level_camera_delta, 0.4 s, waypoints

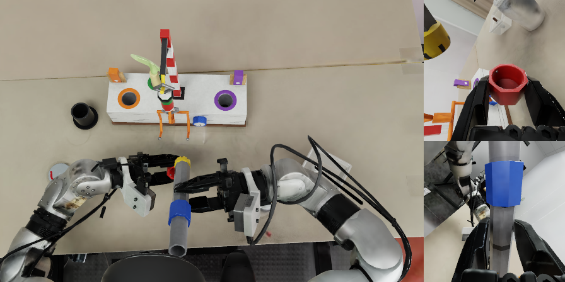R -46 672 112, -98 -8 -18, -7 -71 70, 26. L -66 816 194, 92 35 19, -20 82 -54, 36. Camera 924, 0 96 29, 100 0 0

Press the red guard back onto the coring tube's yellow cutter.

R501499501499500501474 L518466513485484470464
